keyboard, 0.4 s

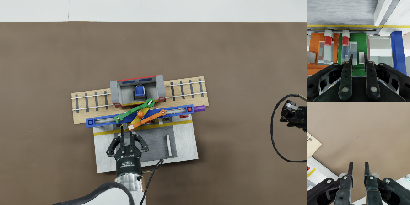R 399 614 41, 0 100 0, 81 0 -59, 20. L -83 733 18, -12 50 85, -99 0 -14, 26. Camera 873, 1 99 15, 100 -1 0

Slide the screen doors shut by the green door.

R> x1 L> d48 r8 s9 x1
